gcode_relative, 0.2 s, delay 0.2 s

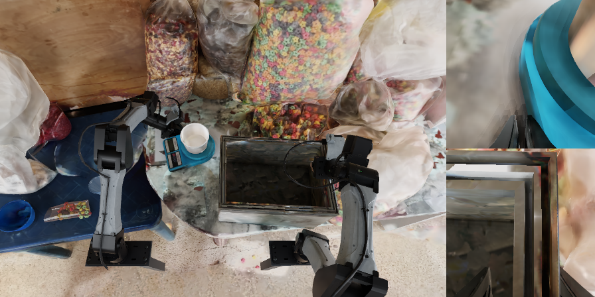R 253 -363 183, 54 0 -84, -1 -100 -1, 47. L 476 122 14, -5 -81 -59, -98 -6 17, 9. Camera -96 -22 943, 47 -2 -88, 0 -100 2

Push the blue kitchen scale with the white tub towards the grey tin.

T1 G91 G1 X0.0 Y0.0 Z0.0 A0.0 B0.0 C0.0 S46.6
T2 G91 G1 X3.9 Y-16.0 Z0.4 A0.0 B-0.8 C0.8 S9.3
